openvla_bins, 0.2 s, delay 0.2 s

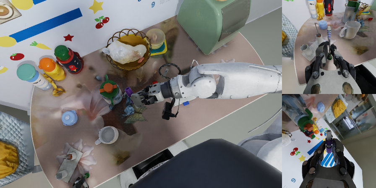R -24 17 637, -90 25 35, -16 58 -80, 20. L -263 375 748, -21 -87 45, 98 -21 5, 4. Camera 914, 0 -26 -97

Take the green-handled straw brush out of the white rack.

128 128 128 128 128 128 0 128 129 131 128 128 128 0
